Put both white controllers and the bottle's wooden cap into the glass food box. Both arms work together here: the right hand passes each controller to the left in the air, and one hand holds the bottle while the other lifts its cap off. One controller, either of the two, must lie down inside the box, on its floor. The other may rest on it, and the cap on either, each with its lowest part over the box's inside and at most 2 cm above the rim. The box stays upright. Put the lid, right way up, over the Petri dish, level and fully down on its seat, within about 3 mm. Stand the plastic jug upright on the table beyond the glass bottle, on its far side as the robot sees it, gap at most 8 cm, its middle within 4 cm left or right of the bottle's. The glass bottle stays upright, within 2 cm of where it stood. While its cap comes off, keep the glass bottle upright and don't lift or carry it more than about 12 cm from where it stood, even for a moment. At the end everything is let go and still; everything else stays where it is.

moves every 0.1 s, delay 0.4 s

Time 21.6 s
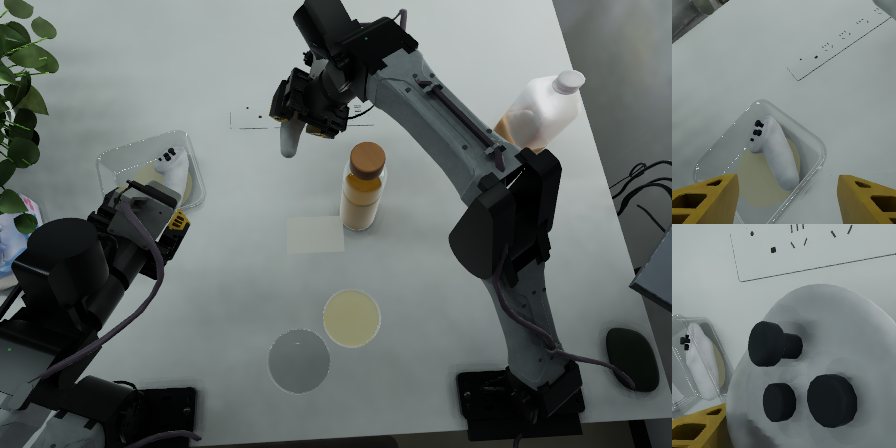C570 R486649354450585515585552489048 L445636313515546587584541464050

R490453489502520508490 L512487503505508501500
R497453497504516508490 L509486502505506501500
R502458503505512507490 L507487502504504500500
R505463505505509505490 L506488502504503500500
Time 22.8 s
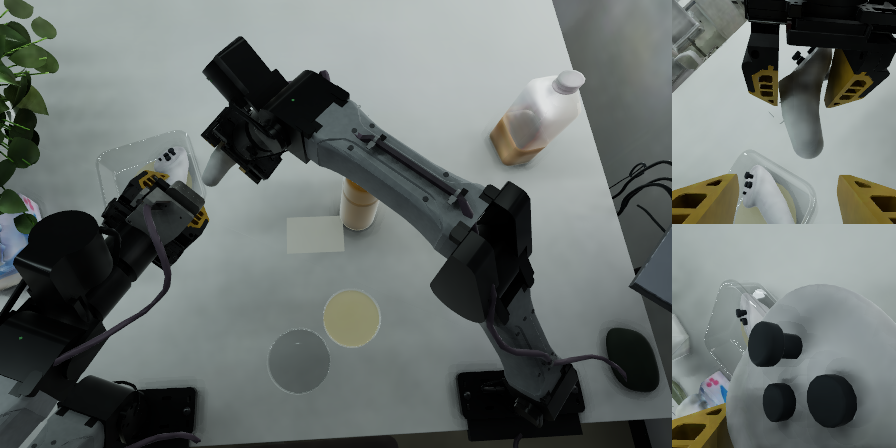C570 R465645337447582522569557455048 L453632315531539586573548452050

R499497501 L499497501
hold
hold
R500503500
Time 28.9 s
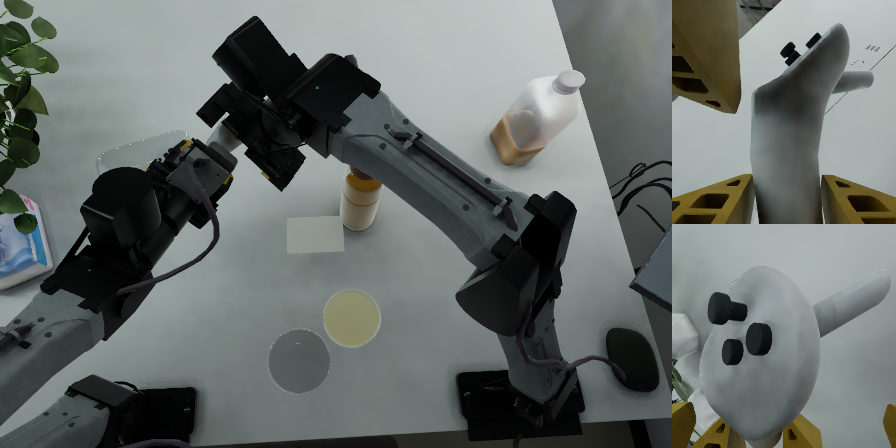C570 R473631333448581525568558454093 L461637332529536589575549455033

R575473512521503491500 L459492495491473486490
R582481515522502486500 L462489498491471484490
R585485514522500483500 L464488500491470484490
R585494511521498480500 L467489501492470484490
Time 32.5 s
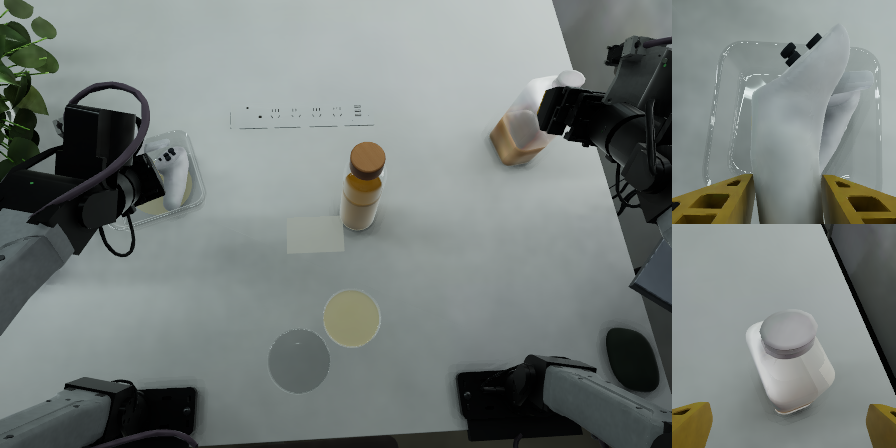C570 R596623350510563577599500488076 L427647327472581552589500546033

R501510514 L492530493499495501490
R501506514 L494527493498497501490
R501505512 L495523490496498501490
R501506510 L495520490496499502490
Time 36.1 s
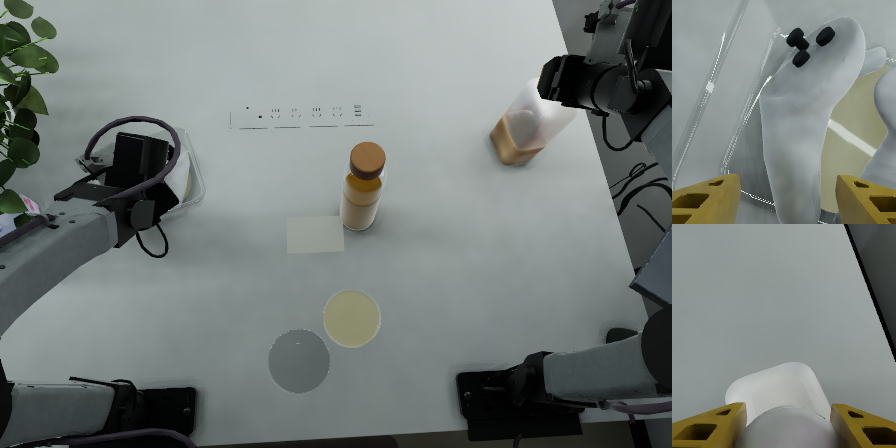C570 R598631366508571570599501488040 L421670327460582541575503566048

R500503498 L499496505
R501503498 L499491505
R501503498 L499486505
R501501498 L499477505
R501498498 L499470506
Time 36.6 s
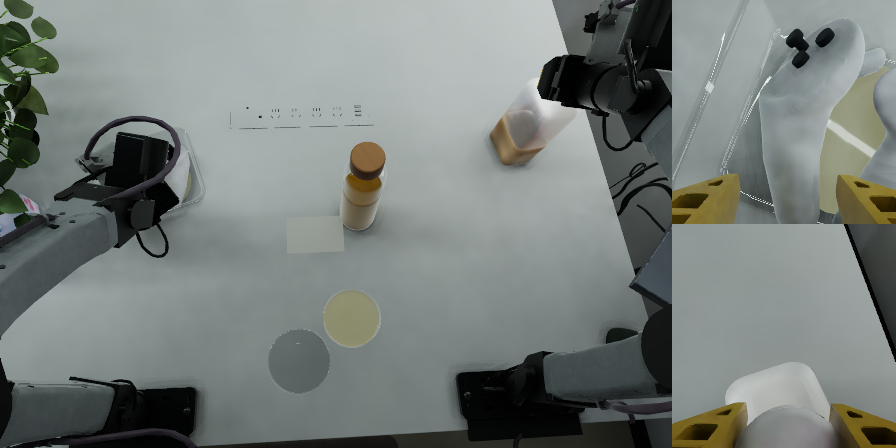C570 R598631366508571570599501488040 L421670327460582542575503566049

R501488499 L499462508503500500500
R501477499 L499456509505500500500
R498467500 L502456505505503500500
R496458505504500499490 L504460500504506500500
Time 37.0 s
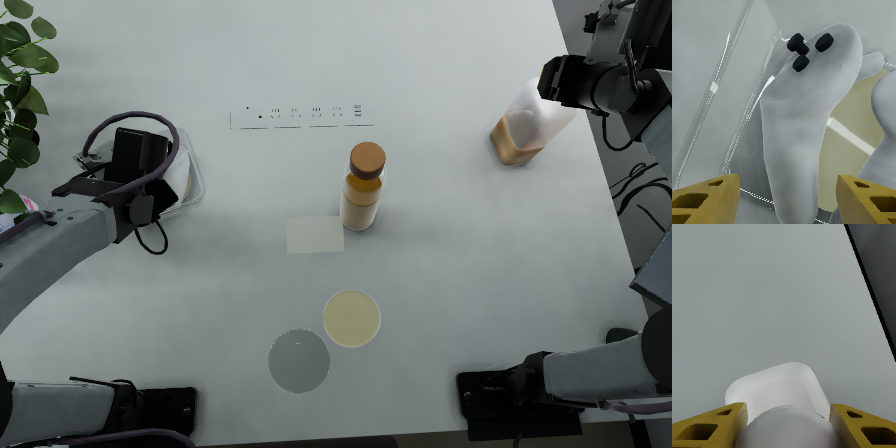C570 R598631366508571570599501488040 L421668327460582540574504567049

R488454508507499499490 L509465491501512500500
R480449510510497499490 L514467486500518500500
R469451509511495500490 L519470481499523500500
R465455507510494500490 L522475476498526500500
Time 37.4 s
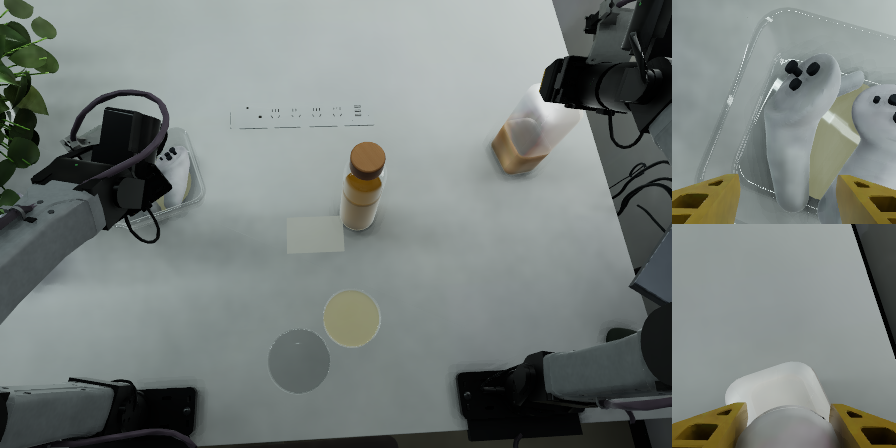C570 R598631363508576564599500488040 L421659328460583539574505567049

R461458505509494501490 L523485469495529501500
R459457505509494501490 L523494464493531502500
R455457506510494502490 L526499461493533502500
R453459506510494503490 L529500459494534501500
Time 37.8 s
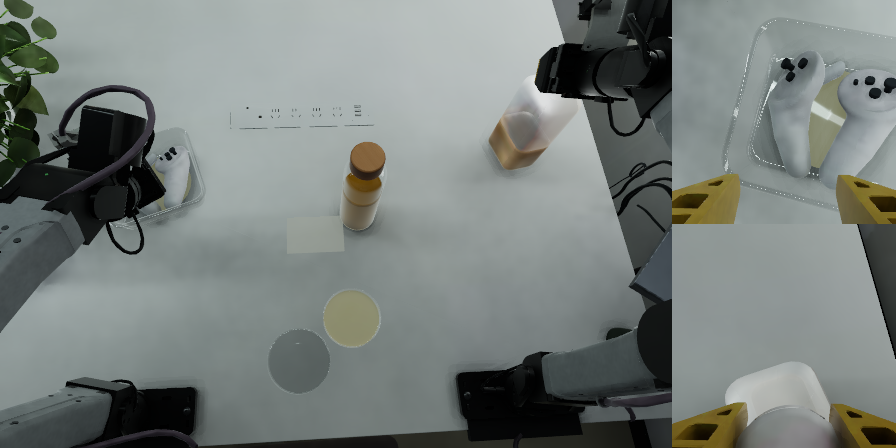C570 R591625364506576564600498493040 L424650323466583545583504556049

R450463505508493503490 L532501456495535501500
R448466504507493504490 L534503455495535500500
R445467502507493504490 L534506452495535500500
R443466501507493505490 L534509451495534500500
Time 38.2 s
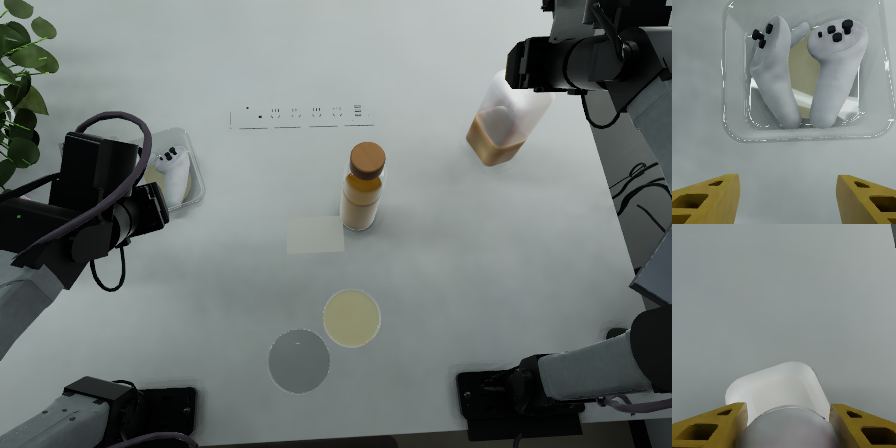C570 R577621363500576565600496504040 L431646313478585549595507530049

R442466499507492505490 L533511448496534499500
R441467498508492506490 L532513447495533498500
R441470496508490506490 L528514447495532498500
R440472495507489507490 L525516449495532499500
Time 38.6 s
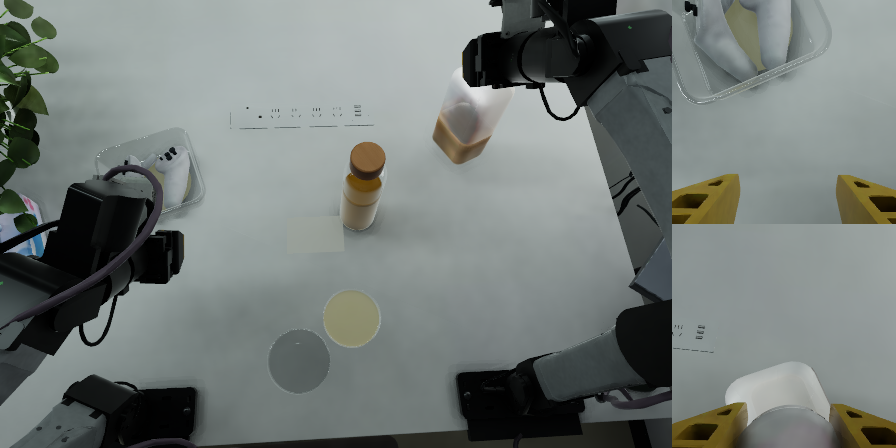C570 R562619363494577564599496515040 L440646301493586550600508500049

R443474496508488507490 L522517453495531499500
R444476497508486508490 L520518456495531499500
R449479499509486509490 L520519460495531500500
R452482499509485509490 L519519462495531501500
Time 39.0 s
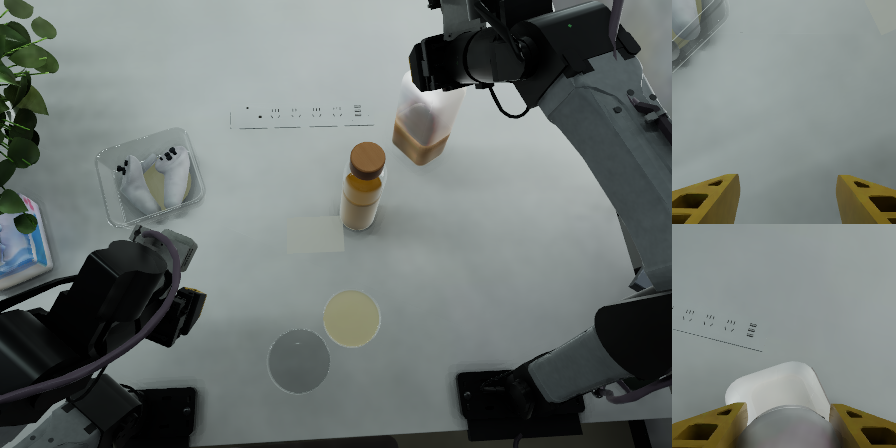C570 R540618361483577562595496531040 L451648282513588545592506461049

R463488499508488508490 L520518464495531501500
R473500496505491506490 L521517466496531500500
R484508496503494505490 L521516469497529500500
R490507496503496504490 L518517471497528501500
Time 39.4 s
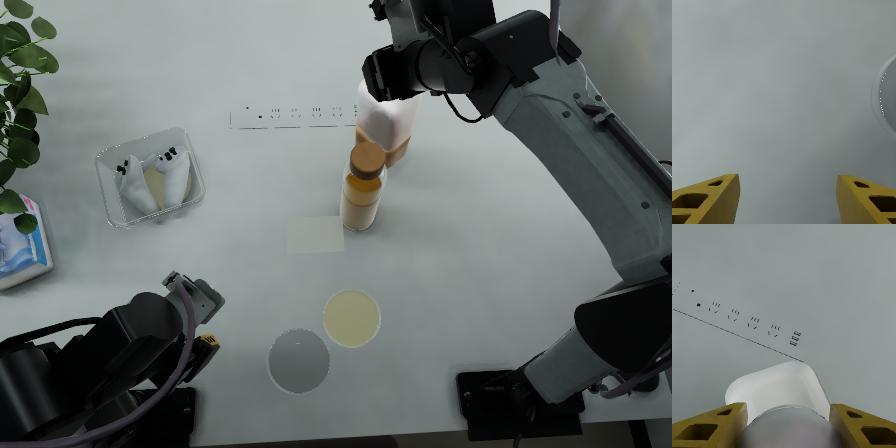C570 R524620359473575560590498544040 L458653270527589536575504434049

R492501498504498505490 L516518475497524501500
R493495498504498506490 L515519478497521501500
R493492498505498506490 L515520485498515501500
R493493497504498506490 L514521491498510502500
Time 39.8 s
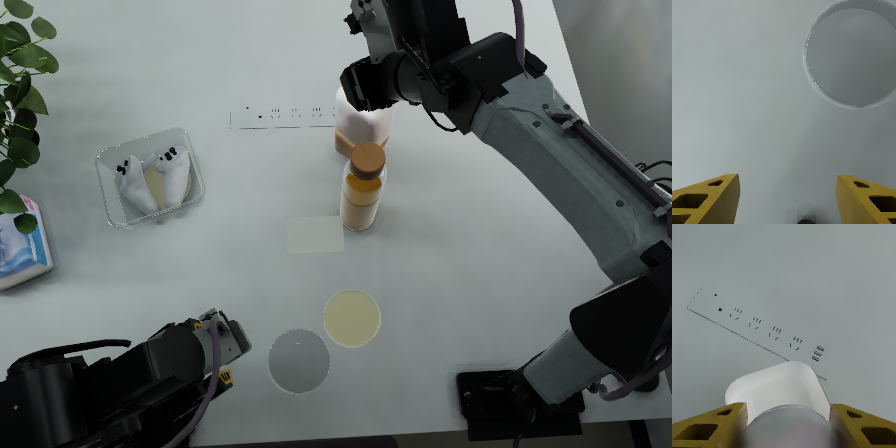C570 R517626359467573560586498550040 L466657261536590524551502414049

R496497495503499504490 L510520495498506502500
R496502494502499503490 L506518496498505502500
R496503494501499503490 L502513495498504501500
R496505494 L500509494498504501500
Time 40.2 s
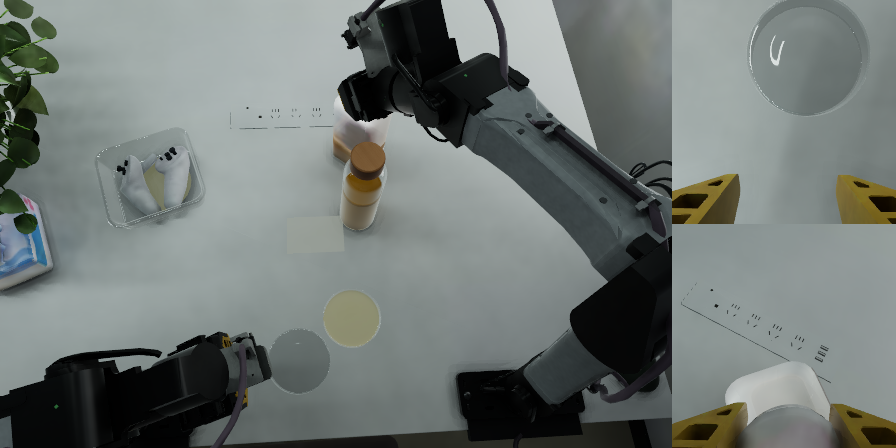C570 R516631360465571561586498551040 L473661256540590517535502406049

R496505494 L499506494499504501500
R496505494 L499505494499504501500
R496505493498498501490 L498504495499503500500
R496505493498498501490 L498504496499503500500
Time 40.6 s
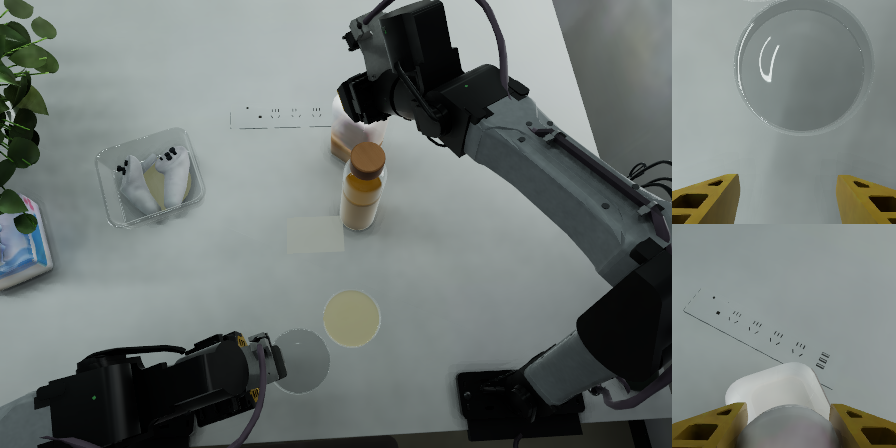C570 R516631360464568563586499551040 L476665257539591516534502406049

R497505494 L498504496499503500500
R497504494 L498503496499503500500
R497504495 L499502497
R497504495 L500501498
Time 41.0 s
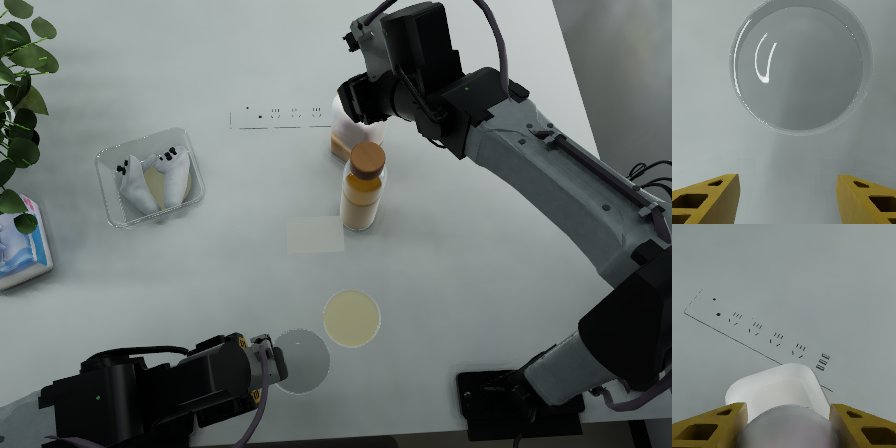C570 R516631360463568564586499551040 L476666256539591515533502406049

R497504495
R497504496
R497504496
R498504497
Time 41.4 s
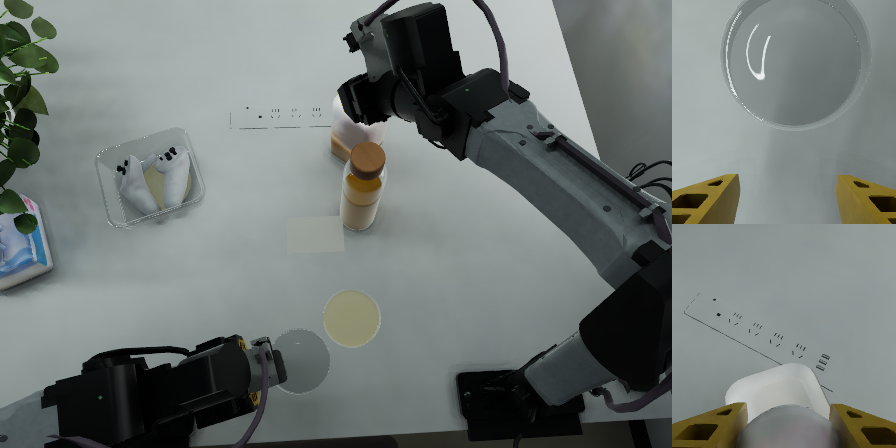C570 R516631360463567564586499551040 L475667256538592513531501405049

R498504497
R498504497498500501532 L500500500500500500540
R498504497498500501532 L500500500500500500540
R498503497498500501526 L500500500500500500524
R500498501 L500500500500500500506
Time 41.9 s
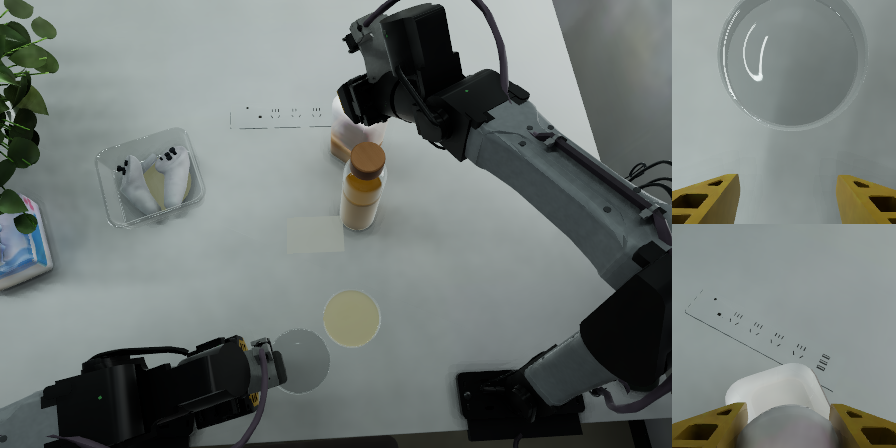C570 R516631360463567564586498552040 L475667255538591513530501405049

R500497502
R500497502
R500497502
R500497502
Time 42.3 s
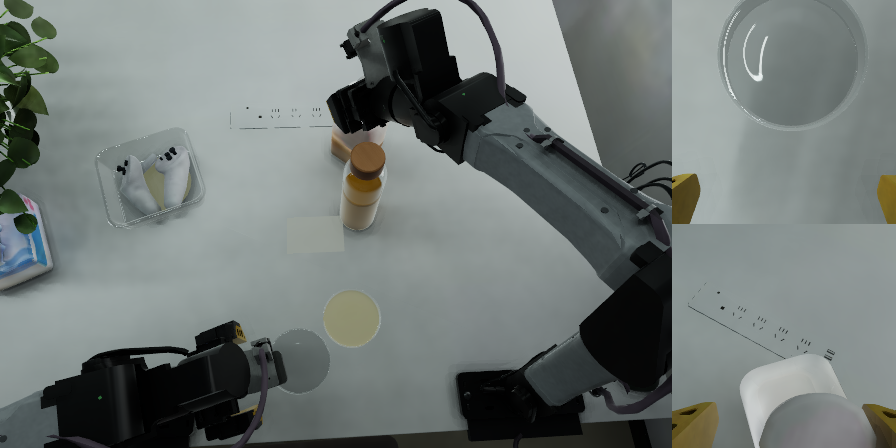C570 R516632358462569562585499553070 L475667255538591513530501405092

R500497502 L502503500499500502500
R500497502 L503505501499500503500
R501497501 L508512502498500507500
R501496500 L512518502497500510500
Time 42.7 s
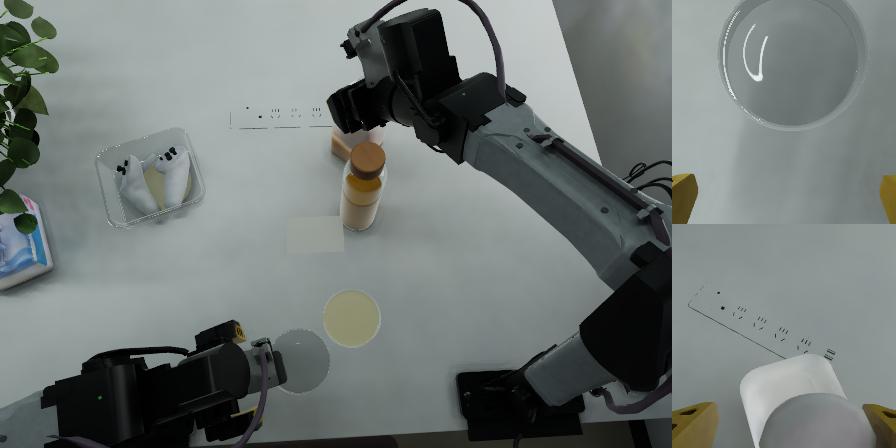C570 R516632358462569562585499552070 L475667255538591513530501405094

R503491496 L514517503497500511500
R506486491 L518510504498499508500
R510478486 L522501507499499503500
R512472483 L521499507
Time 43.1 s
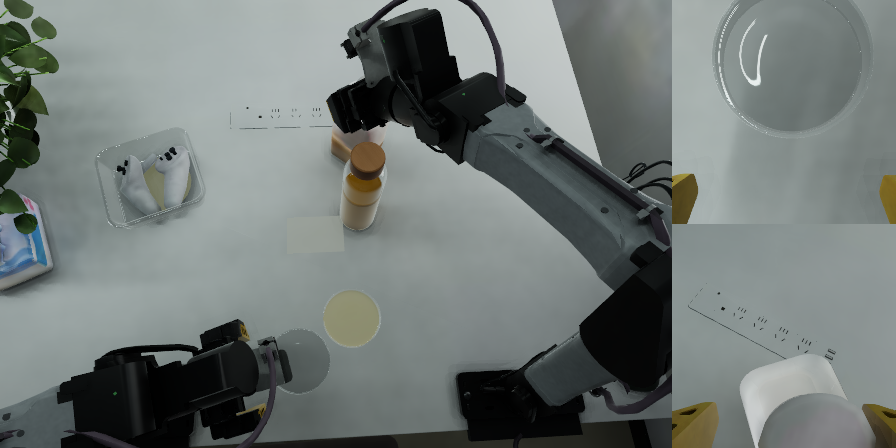C570 R515632358462569562585500552070 L477670256534593511530501405094

R515464481504500501500 L519499507500498500500
R517458480506500501500 L519499507500498501500
R516457482508500501500 L519497507
R516461485508501501500 L519496507
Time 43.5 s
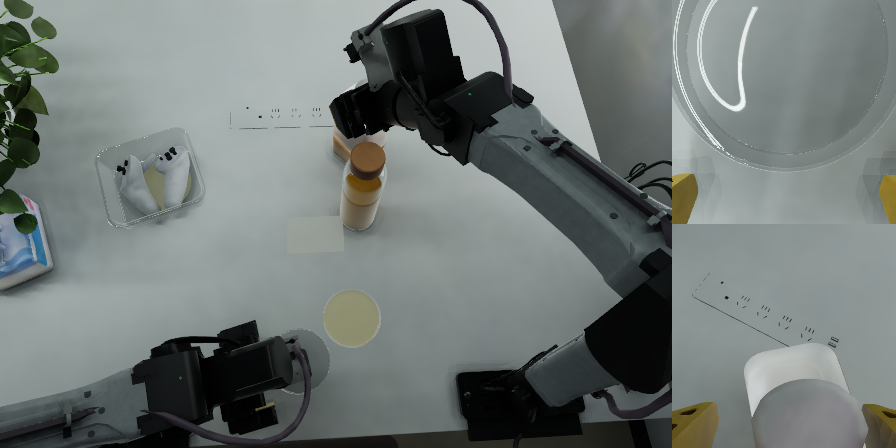C570 R517632355463572559585502552070 L479677256522597507529501404094

R514470489507501500500 L519495507
R512476491506501500500 L518494507
R510480495506501500500 L516494506
R509482498506501500500 L515494506
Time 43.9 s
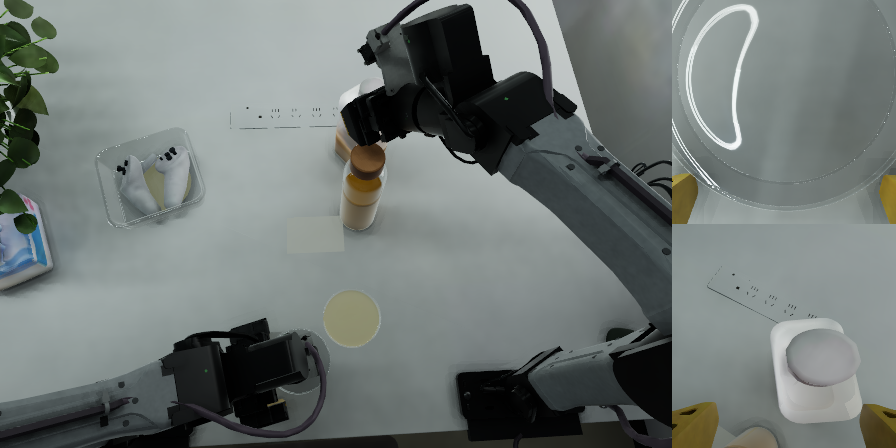C570 R521624347461572557585503553070 L482679257519598506529501404094

R507483500507502499500 L514494506
R507485501506502499500 L513494505
R507486502506502499500 L512494505
R508485503507502499500 L511494505
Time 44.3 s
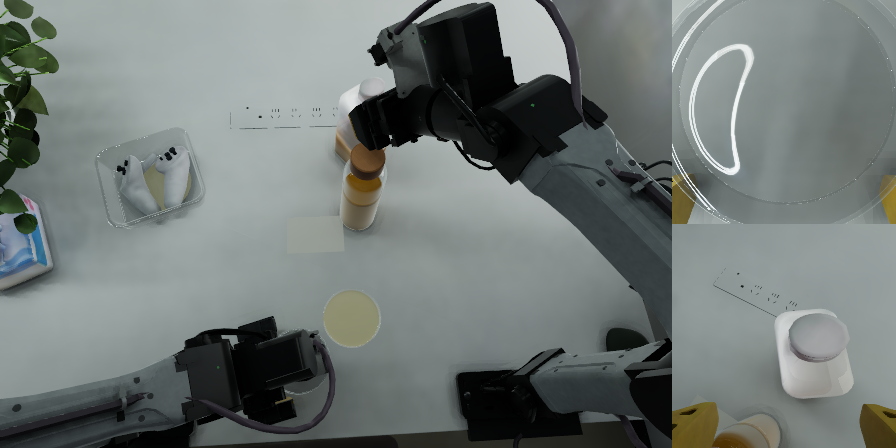C570 R523621344461572558585504553070 L485679257519598506529501404094

R508485503507502499500 L511493505
R506486503506501499500 L510493505
R505490504505501499500 L510493505
R503495505504501499500 L507495504
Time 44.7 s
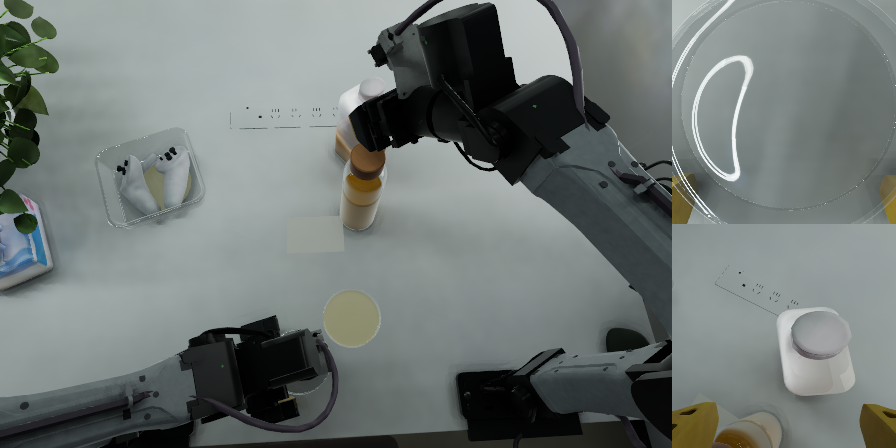C570 R523620343461572557584504553070 L485680258519598506529501404094

R502497504 L504498502
R502499501
hold
hold
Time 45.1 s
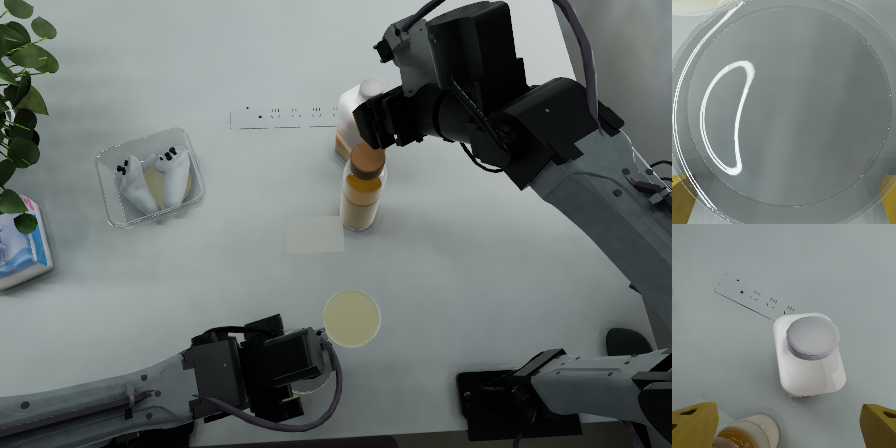C570 R524618343461570560585503553070 L487679258521598507529501404094

hold
hold
L500500500500500500494
L499500500500500500494
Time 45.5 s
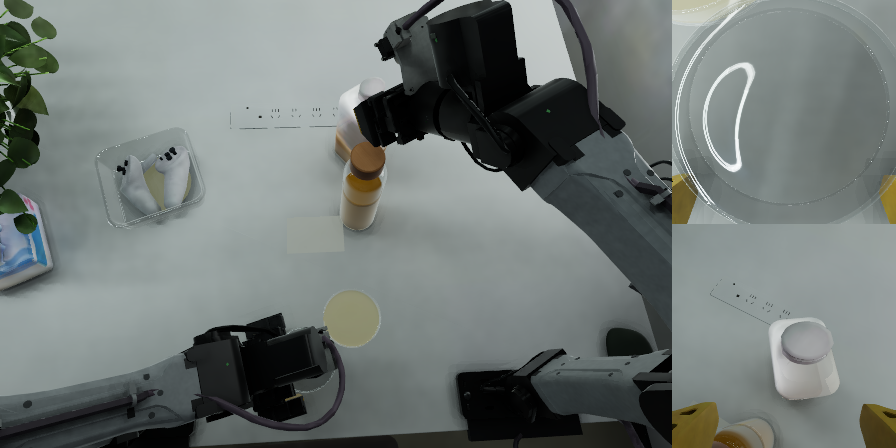C570 R524617343462569562585500552070 L488678258521598507530500405094

L499500500500500500495
L500500500500500500505
hold
hold
hold
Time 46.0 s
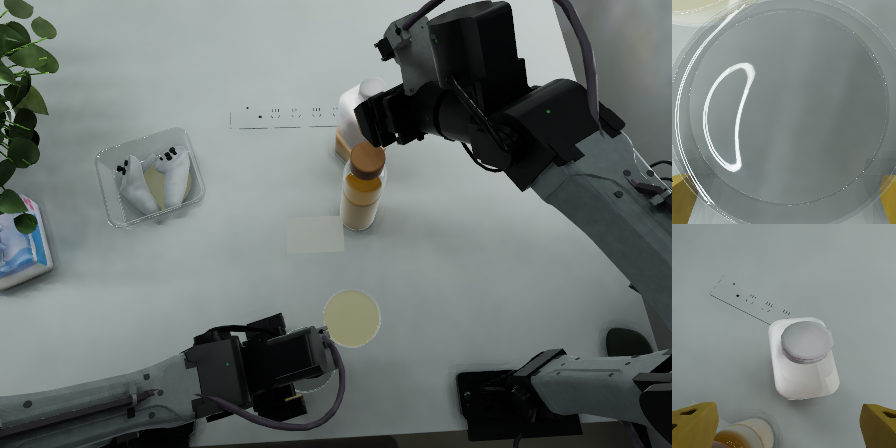C570 R524617343462569562585500552070 L488678259521597507530500405093

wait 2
L500493500
L501487500
L502478501
L504470502501500496500
L507469505503499492500
L508470508504499488500
L507477511505498487500
L507481515506497486500
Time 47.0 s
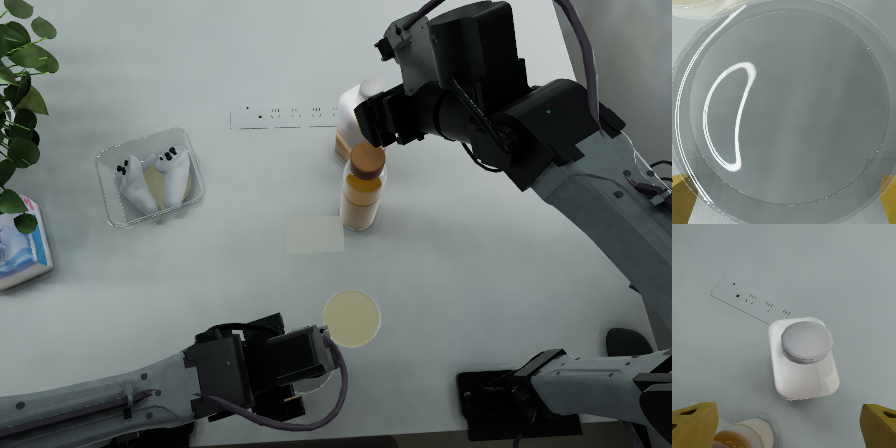C570 R524617343462569562585500552070 L487675258518598506530500405093

L509488519506496486500
L506496521505495487500
L503505519505495489500
L502508515505496489500
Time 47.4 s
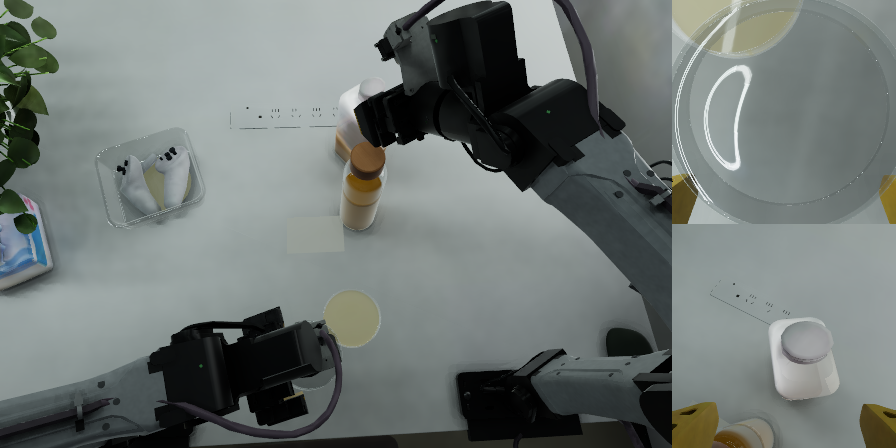C570 R524617343462569562585500552070 L491666260530595510532500405093

L504514511503497493500
L505520510502498497500
L503522506
L497524503499499504500
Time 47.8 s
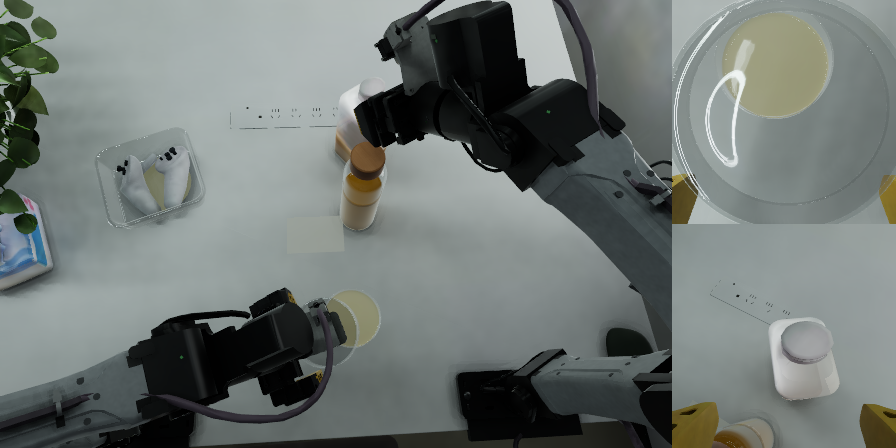C570 R524617343462569562585500552070 L497662268547586519538500407093

L493518501499499504500
L493513501
L492510500
L492510500
